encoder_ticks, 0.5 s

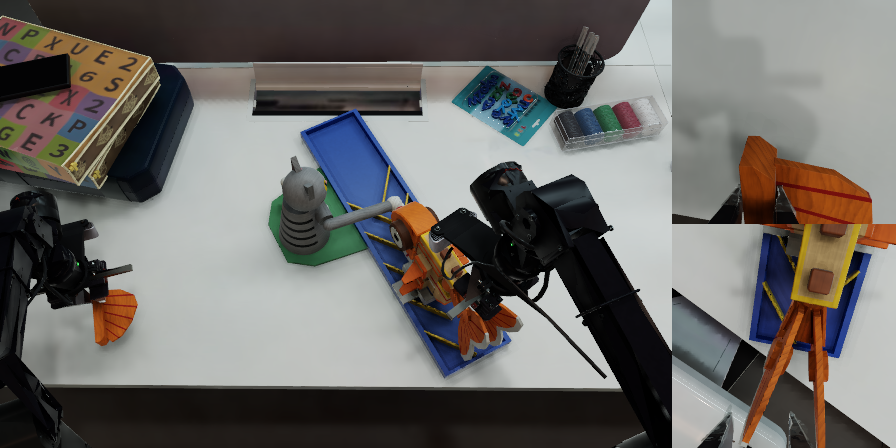R joints 22 95 105 -95 -5 -15, 271 -180 218, 1 11 -99, 61 -79 -8, 26. L joints 19 103 83 -67 2 5, 324 409 84, 3 -2 -100, 26 -97 3, 15. Camera 5 1 938, 47 2 -88, 0 -100 -2
2302,3129,3244,967,1990,1877,26,2268,3221,2995,1284,2070,2105,15

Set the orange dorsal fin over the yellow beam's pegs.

2356,3162,3242,1059,1881,2004,26,2223,3172,2959,1278,2183,2044,0
